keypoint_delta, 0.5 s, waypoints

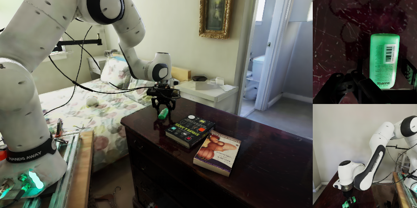R 15 509 925, -2 100 -2, -94 -1 33, 64. Camera 520, -2 43 90, 100 6 0

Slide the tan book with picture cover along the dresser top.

R499495503510500506500501507
